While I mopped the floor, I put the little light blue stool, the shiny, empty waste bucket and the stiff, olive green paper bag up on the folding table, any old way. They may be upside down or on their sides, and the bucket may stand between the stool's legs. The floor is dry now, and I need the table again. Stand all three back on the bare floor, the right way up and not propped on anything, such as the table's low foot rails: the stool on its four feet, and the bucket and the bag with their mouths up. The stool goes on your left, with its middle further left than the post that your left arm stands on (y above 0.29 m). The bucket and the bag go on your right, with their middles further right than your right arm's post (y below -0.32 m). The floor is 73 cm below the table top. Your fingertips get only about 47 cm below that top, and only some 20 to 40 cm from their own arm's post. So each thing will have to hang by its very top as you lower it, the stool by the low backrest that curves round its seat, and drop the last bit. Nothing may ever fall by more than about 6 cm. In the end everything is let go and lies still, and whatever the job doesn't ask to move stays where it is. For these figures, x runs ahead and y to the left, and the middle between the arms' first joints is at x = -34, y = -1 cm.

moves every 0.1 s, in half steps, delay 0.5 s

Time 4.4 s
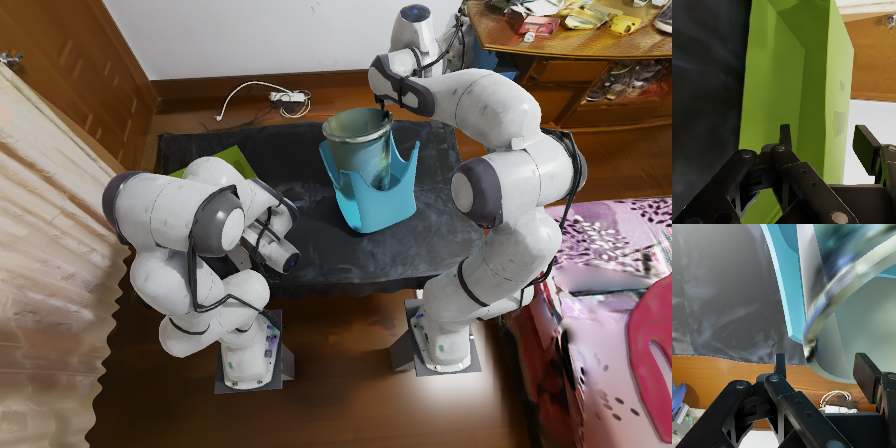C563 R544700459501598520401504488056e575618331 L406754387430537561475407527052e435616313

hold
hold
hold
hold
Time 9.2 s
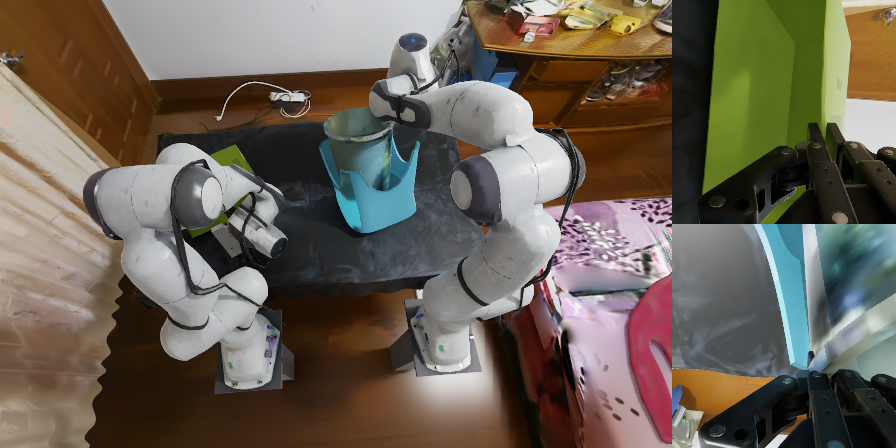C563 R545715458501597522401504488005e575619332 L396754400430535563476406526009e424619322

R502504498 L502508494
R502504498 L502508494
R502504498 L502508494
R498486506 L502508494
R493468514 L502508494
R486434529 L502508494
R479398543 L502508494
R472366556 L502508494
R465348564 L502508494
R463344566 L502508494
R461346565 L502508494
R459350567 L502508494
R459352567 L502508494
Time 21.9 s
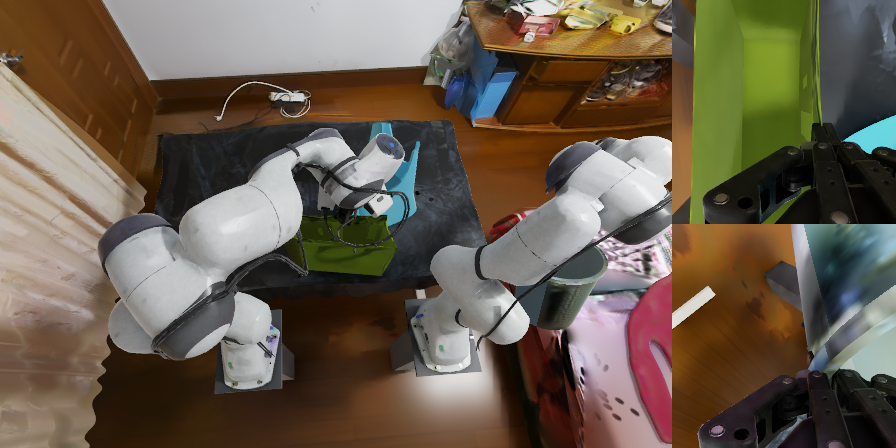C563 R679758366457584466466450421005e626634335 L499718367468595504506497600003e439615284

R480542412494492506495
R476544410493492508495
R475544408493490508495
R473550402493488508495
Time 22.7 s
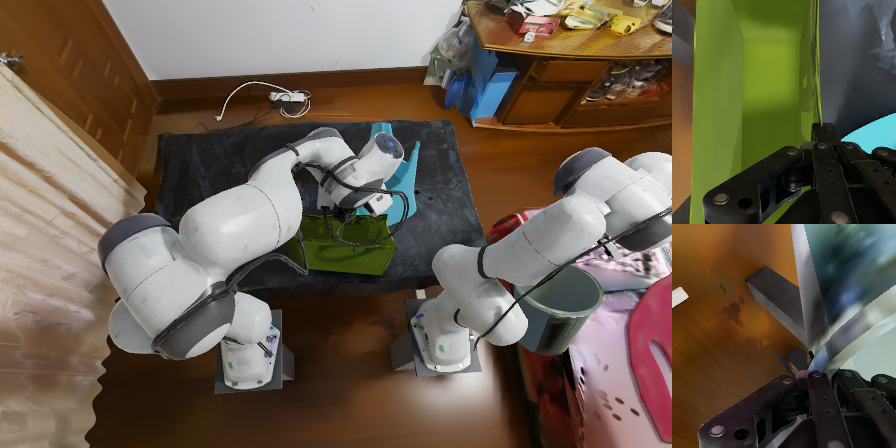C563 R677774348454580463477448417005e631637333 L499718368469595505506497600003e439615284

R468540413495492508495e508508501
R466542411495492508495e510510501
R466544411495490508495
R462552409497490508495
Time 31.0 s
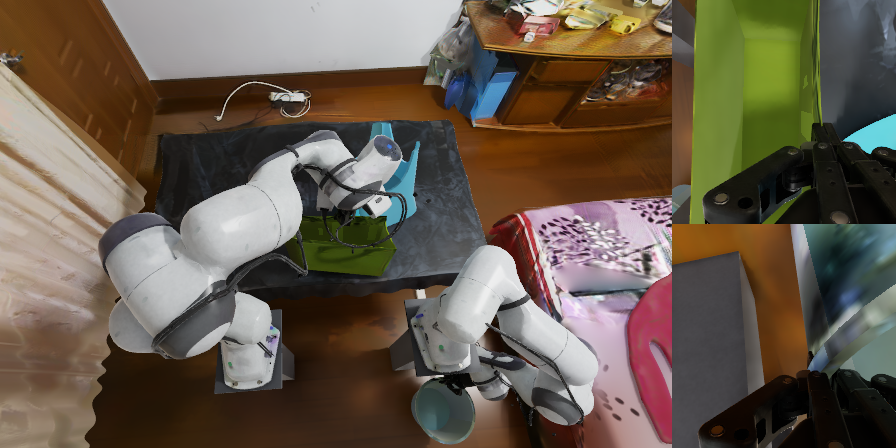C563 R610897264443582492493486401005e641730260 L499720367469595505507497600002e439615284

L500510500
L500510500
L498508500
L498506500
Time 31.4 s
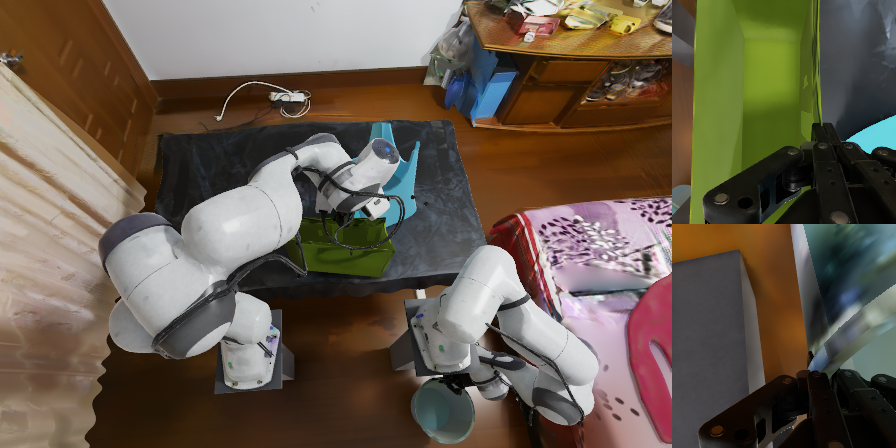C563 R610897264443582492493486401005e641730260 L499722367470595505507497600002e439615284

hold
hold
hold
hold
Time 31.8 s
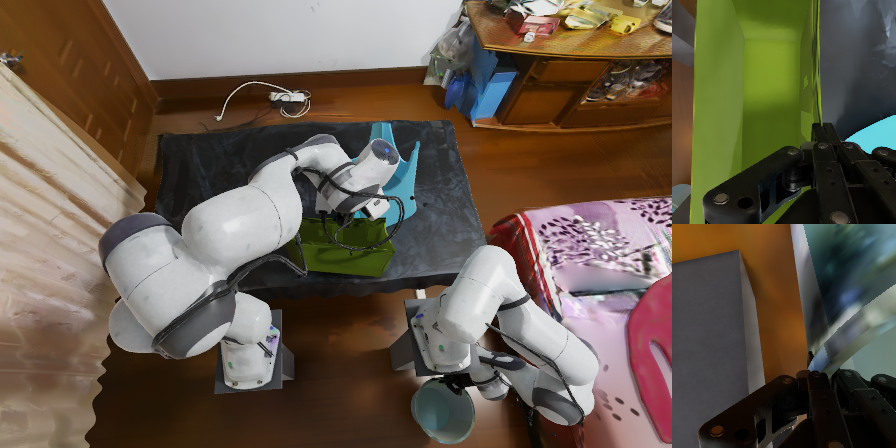C563 R610897264443582492493486401005e641730260 L499723367470595505507497600003e439615284

R500502500500500500540 L500498500500500500540
R500502500500500500540 L500498500500500500540
R500502500500500500540 L500498500500500500540
R500502500502500500533 L500498500500500500532
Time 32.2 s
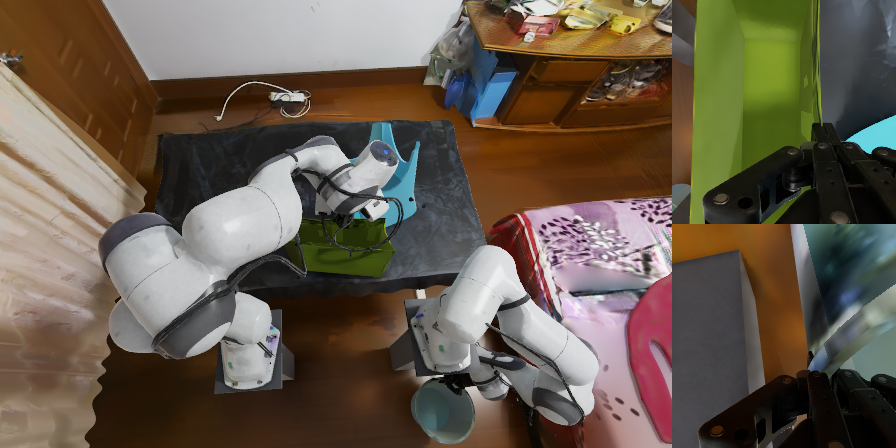C563 R610897264443582492493486401005e641730260 L498724367471595505506496600003e439615284

R500504502502500500520 L500498500500500500520
R500506502502500500506 L500498500500500500509
R500506502
R500506502
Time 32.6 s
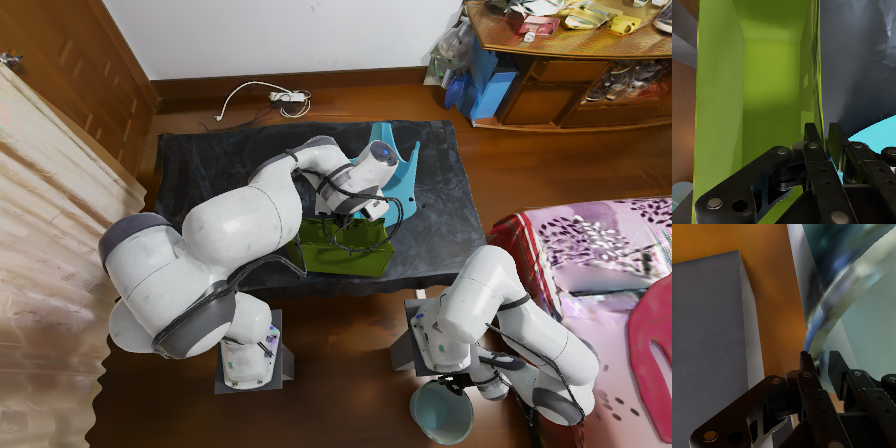C563 R610896264443582492493486401024e641730260 L498724367471595505506496600020e439615284

R500506502
R500506502
R500506502
R500506502
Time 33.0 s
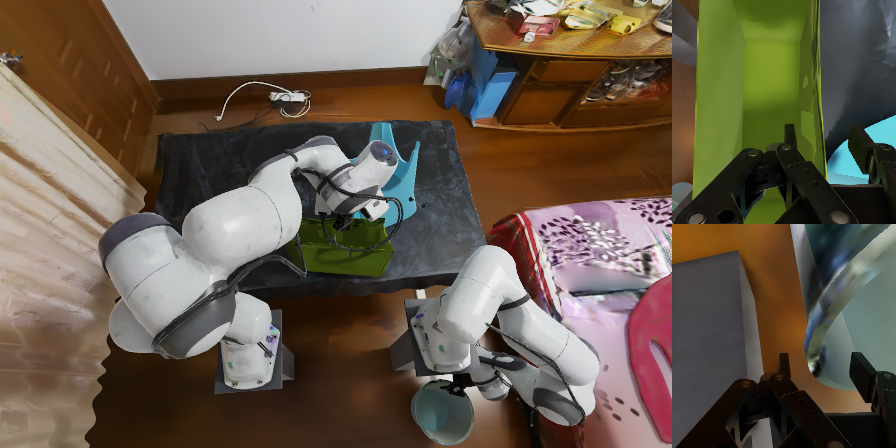C563 R610896264443582492493486401050e641729260 L498724367471595505506496600046e439615284

R500506502
R500460502 L504468502
R500416502 L510438507
R500416500 L510428507
R504426498 L506432504
R504448498 L500448500
R500468502 L496464496
R498482504 L494472496
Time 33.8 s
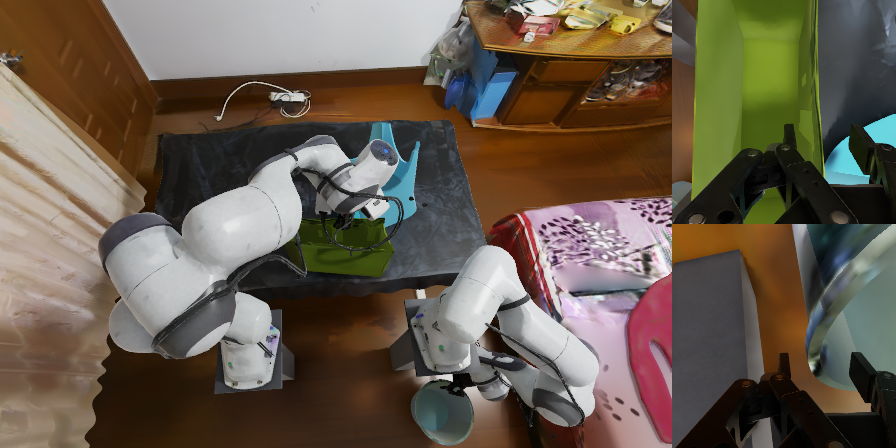C563 R610895264443582493493487401050e641728259 L499722368471596506506496600046e439615284

R498488502 L494474494
R500490500 L494474496
R502492494 L494474496
R505492492 L492478495
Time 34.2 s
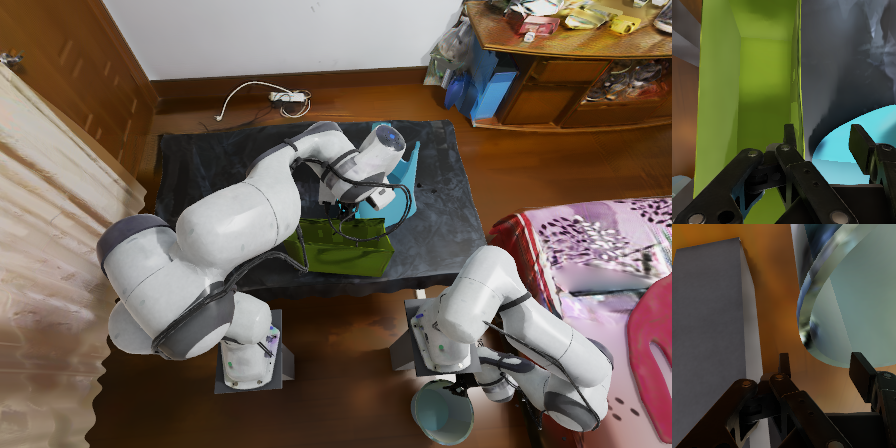C563 R610887264442581493494487401050e643721257 L501714370471596506505495600046e439615284

R504496494 L492484493
R504498496 L490488493
L491492491
L491492491
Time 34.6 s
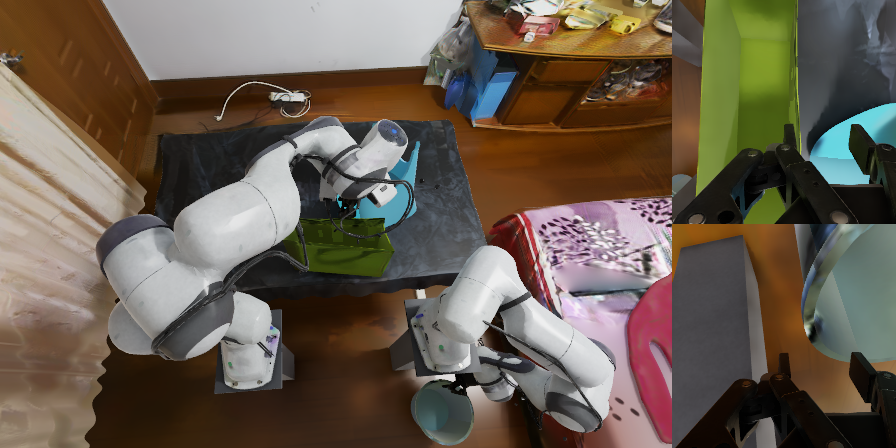C563 R609886265442582494492487401050e644720257 L502711370471596506505495600046e439615284

L491492491
R496502500 L490492493
R498502500 L492494495
R498504502 L496498498
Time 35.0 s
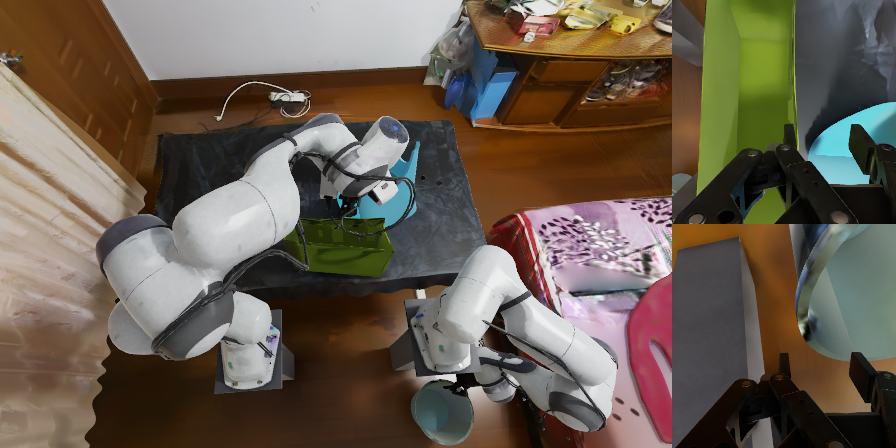C563 R610885264443582493493486401050e645719257 L502709371471596506505495600046e439615284

R500504502
R500504502 L498504500
R500504502 L498504500
R500504502 L498504500
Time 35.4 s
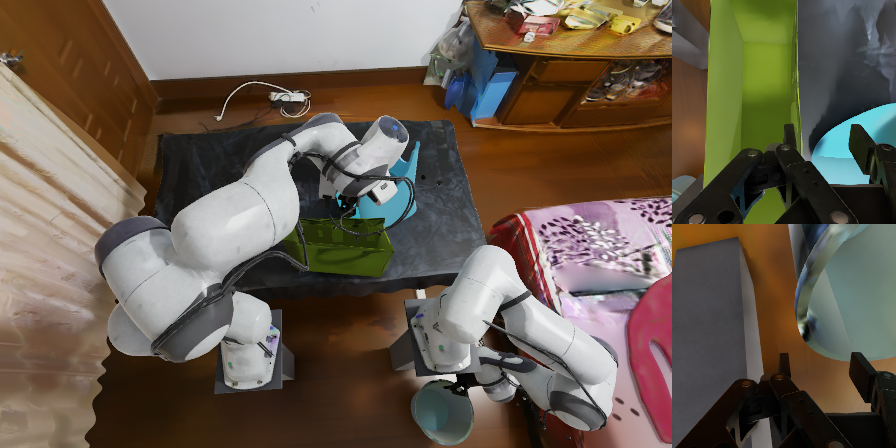C563 R610885264443582492493486401050e645719258 L501708370471595505506496600046e439615283

R500504502 L498504500
R500504502 L498504500
R500504502
R500504502
R500504502
R500504502
R500504502
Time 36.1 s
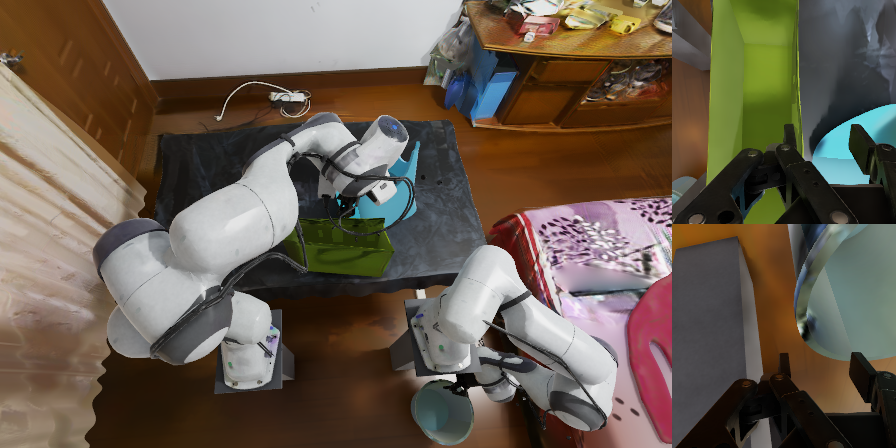C563 R610885264443582492493486401050e645719258 L501708369470595505506496600046e439615282

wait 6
L494492530495504488522
L488484557492508477522
L484482559491508479522
L495478570489512481510
L515476573487516485500
L531476570487518487500
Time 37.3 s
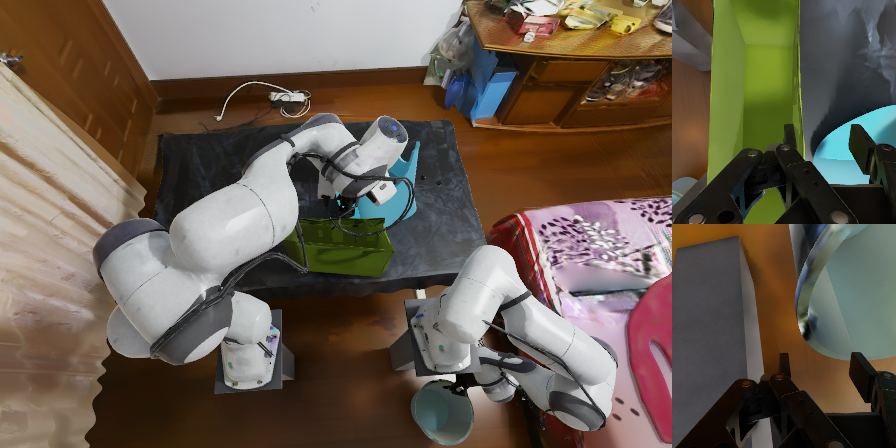C563 R610885264443582493493486401050e645719258 L501708369471596505507497600046e438615282

L546484582481520487500
L552494586477520488500
L552502584475520490500
L543508565478514494500
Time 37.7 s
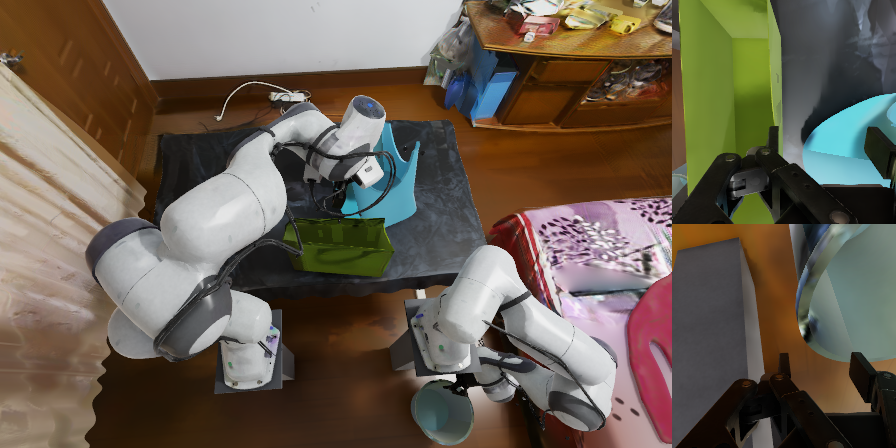C563 R610886264443582493493486401050e645719258 L498705378481598502511500599068e437614284

L540510555478512496500
L537510547480510497500
L533506541482510497500
L529506538484508499500
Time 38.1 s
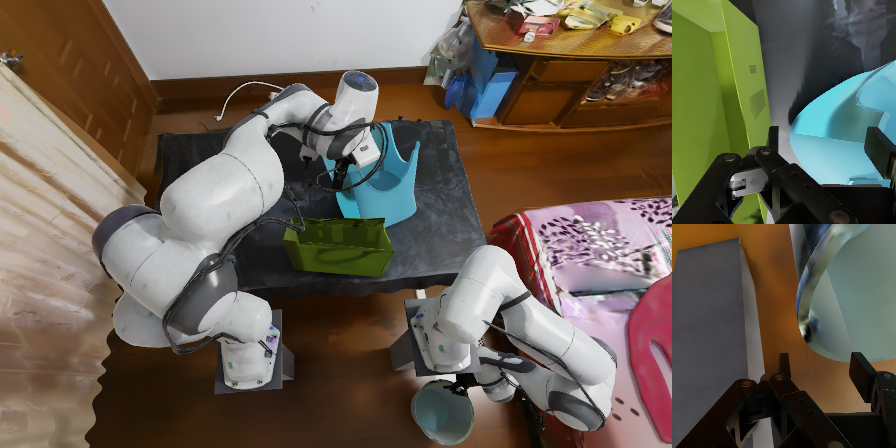C563 R610886264443582493493486401050e645719258 L501700388489599500521502598068e438614291

L524508534486508499500
L522508530486506499500
L520510528488506499500
L518510525488506499500
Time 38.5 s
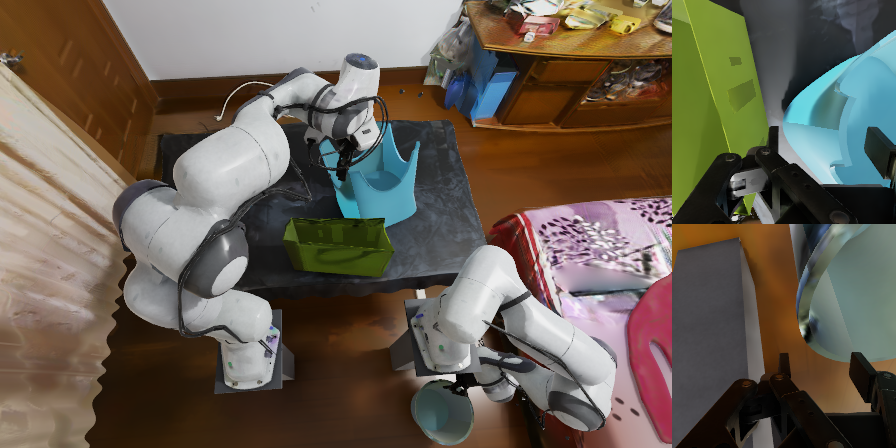C563 R610886264443582493493486401050e645719258 L505701395492600495527507596068e441615302

L518510525488506499500
L517512521488504501500
L513512517488502501500
L511514513490502501500
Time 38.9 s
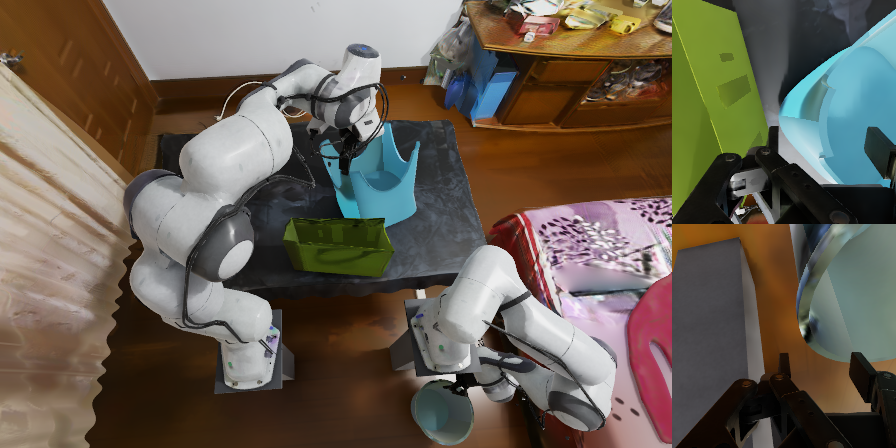C563 R610886264443582493493486401050e645719258 L508700399493599492531510594068e442616308

L509514509492500503500
L508512507492500503500
L506512504492500503500
L508512507494500502500
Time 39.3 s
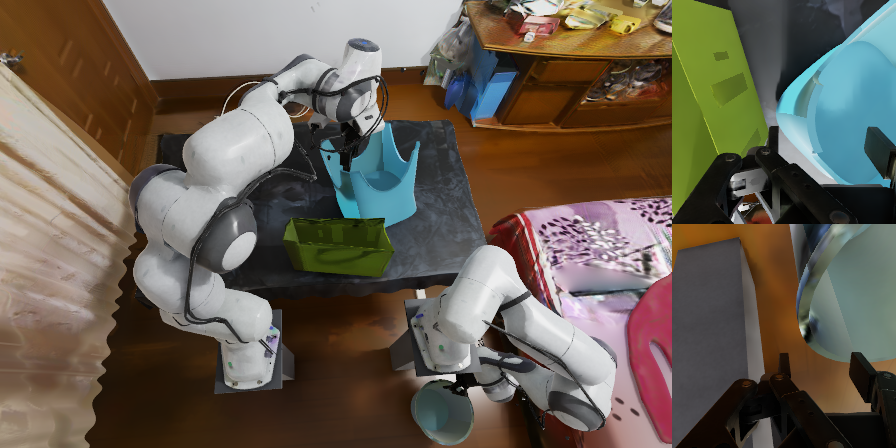C563 R610886264443582493493486401050e645719258 L509699402495599490534511593068e442617312

L508510507
L506508504
hold
hold
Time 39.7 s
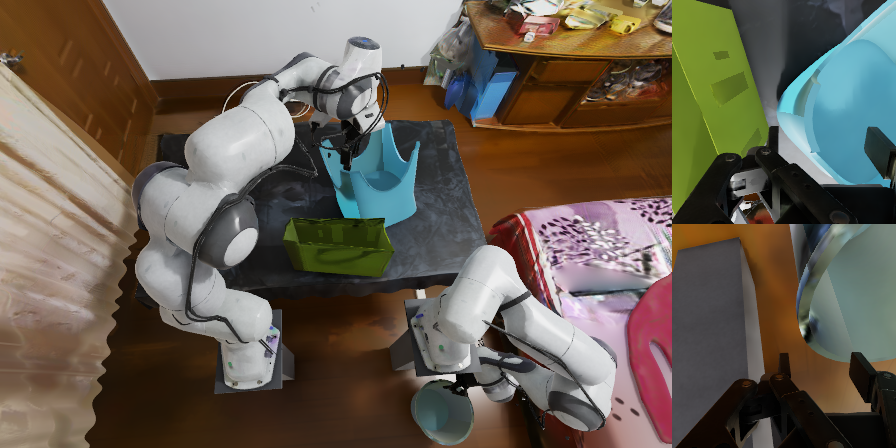C563 R610886264443582493493486401050e645719258 L509700402494599488534513593068e443617314

L498494496
L496496498
L494496498
L494498498
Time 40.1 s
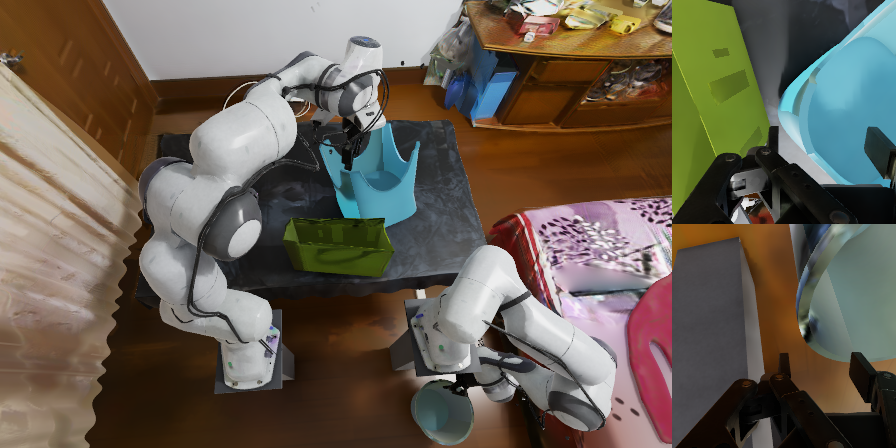C563 R610886264443582493493486401050e645719258 L510702404495599485535516592068e443619317

L494498500
L494498500
L494498498
L494498498
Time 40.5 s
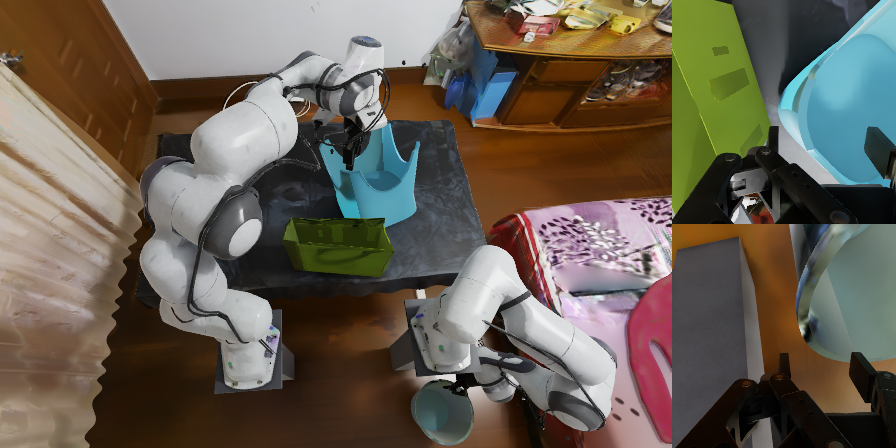C563 R610886264443582493493486401050e645719258 L511701404495599485535516592068e444619318

L496498498
L496498496
L496500496
L496502496
L496504496
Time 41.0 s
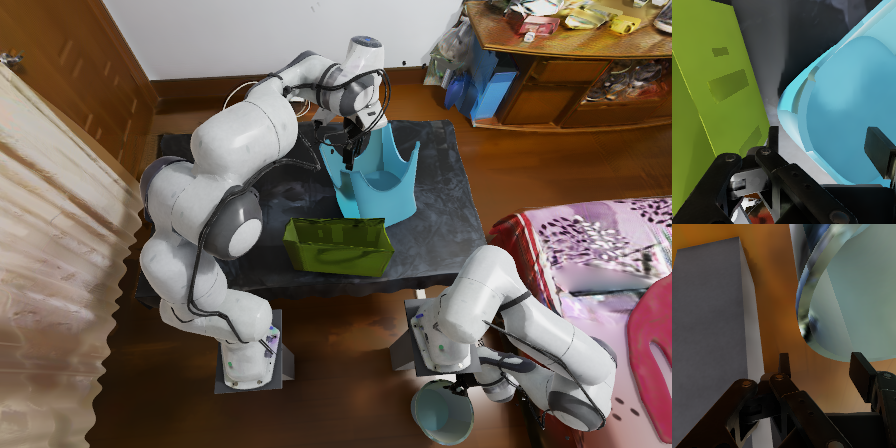C563 R610886264443582493493486401050e645719258 L511701404494599485534516593068e444619318

hold
hold
hold
hold
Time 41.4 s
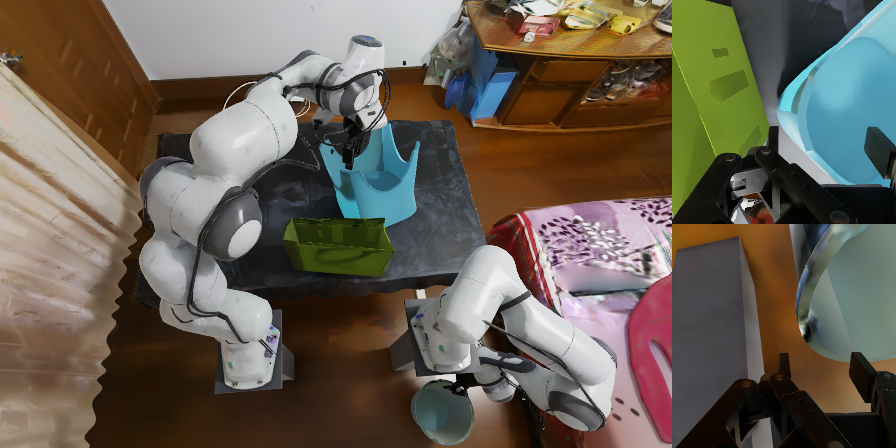C563 R610886264443582493493486401050e645719258 L511701404494599486534515593068e444619317

L502500504
L500528498
L499550492500502500500
L497558490
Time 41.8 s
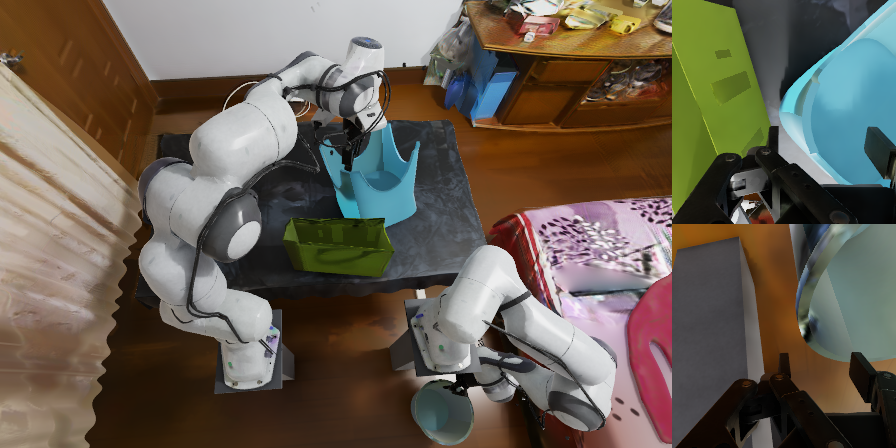C563 R610886264443582493493486401050e645719258 L510701403493599486534516593068e443618317

L499560490
L503552492
L504544494
L506536496
L506528498
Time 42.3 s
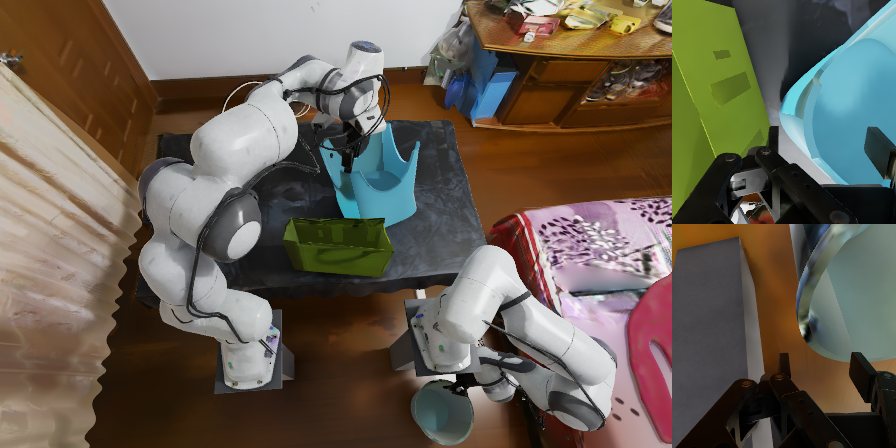C563 R610886264443582493493486401050e645719258 L510704402493599485534516593068e443618317

L506524500
L506522500
L508522503
L508520503
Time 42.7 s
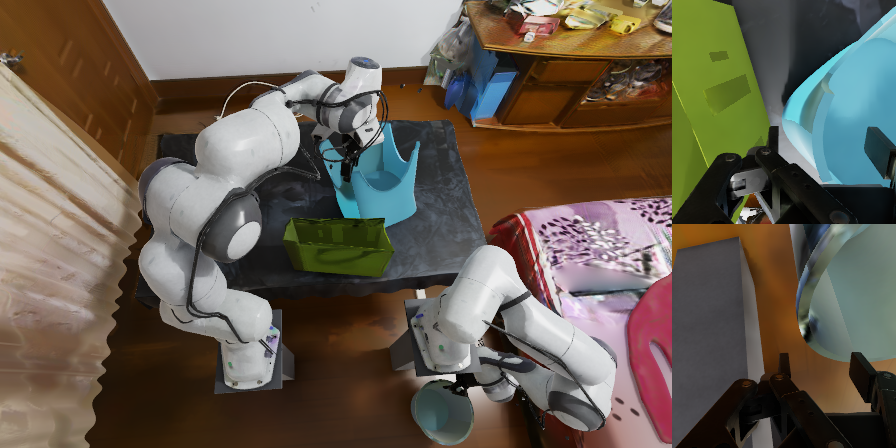C563 R610886264443582493493486401050e645719258 L509712401493599485535517592068e443618317

L508518503
L508516505
L508514505500500500460
L508510507500500500460
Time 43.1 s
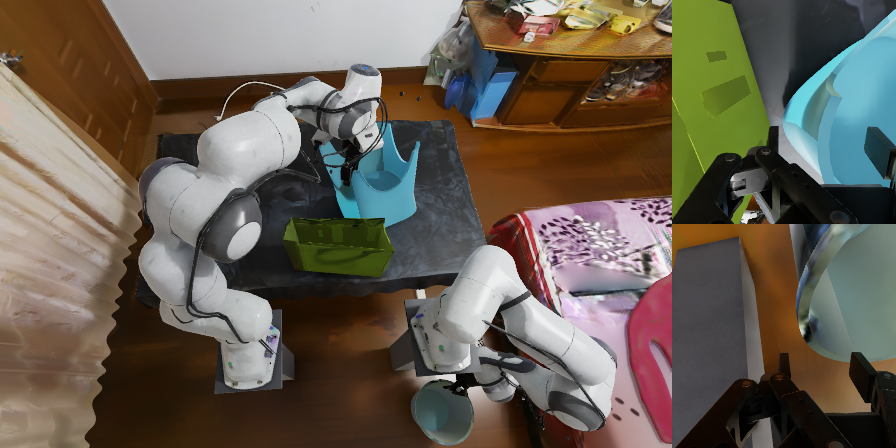C563 R610886264443582493493486401050e645719258 L510716399493599485535516592068e444618317

L510508507500500500460
L510506507500500498460
L510506507500500498461
L508508507500500498472
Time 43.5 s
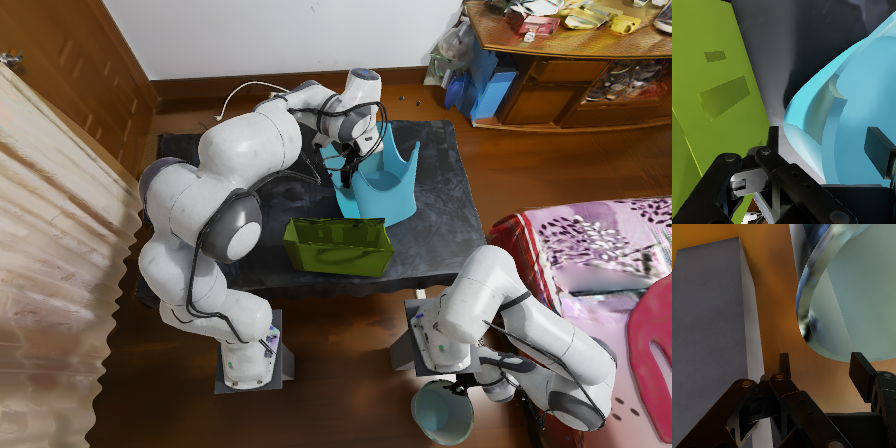C563 R610886264443582493493486401050e645719258 L509717399493599485535516592068e444618317

L506508504500500500479
L506508504500498500479
L506508504500498500479
L506508504
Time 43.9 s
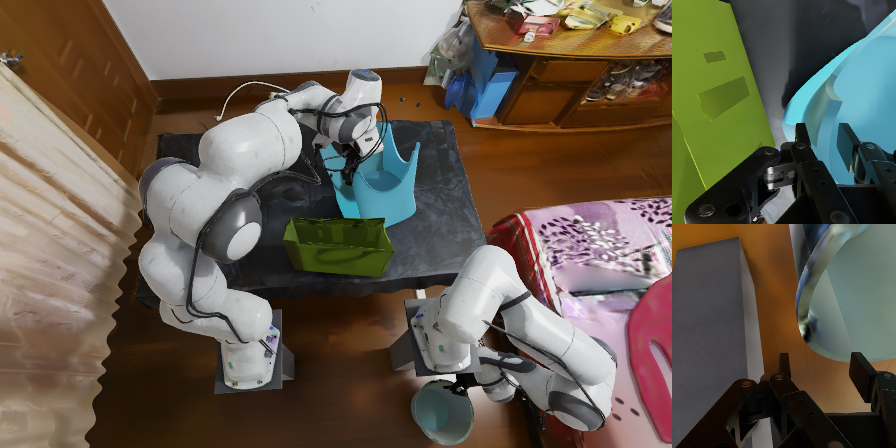C563 R610886264443582493493486401050e645719258 L510718399493599486535516592024e444618317

L506508504
L506508504
L506508504
L506508504
L506508504
L506508504
L506506504
L506508504
L506508504
L506508504
L506508504
R533474520495510492500 L485466511504504506490
R567448541489522485500 L465424515507508513490
R600424561485532479500 L428398521512516525490
R613404570482536475500 L398376521516522533490
R613392574480538474500 L381366513517526539490
R605388576480540474500 L375366503515530543490
R595384579480542472500 L382368491509530545490
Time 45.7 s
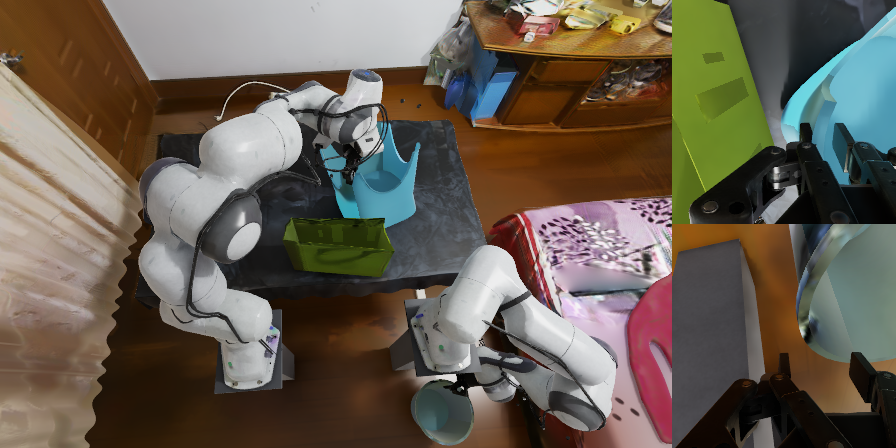C563 R612885265444582493491486401050e645718258 L509717399491599487536516592021e444618316

R589382579480542472500e552376608 L389372486505530546490
R567388569482538475500 L407386487501526540490
R550396556484532477500 L420398490499522536490
R539402547485530479500 L430408493500518532490
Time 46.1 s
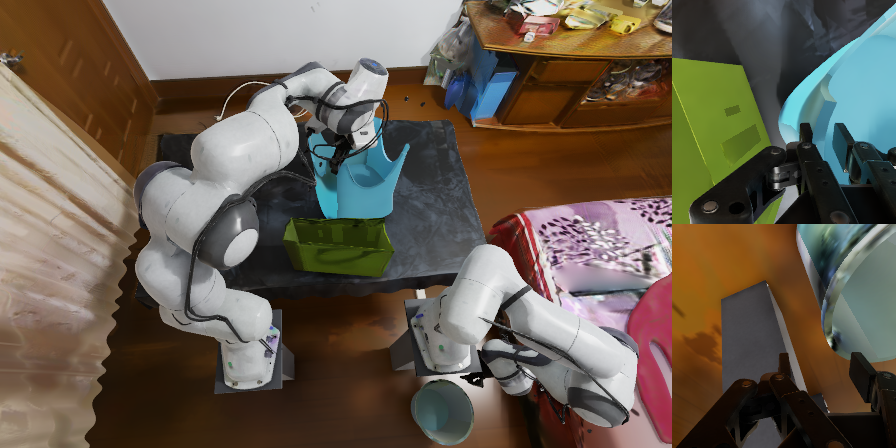C563 R630875274454589496471480406050e651706262 L496706402472596494542517589021e443617313

R522426532489522485500 L448426496498514524490
R520426532489522485500 L450428496496512524490
R520422534489522483500 L450428494496512526490
R523414538489524481500 L444422494494512532490
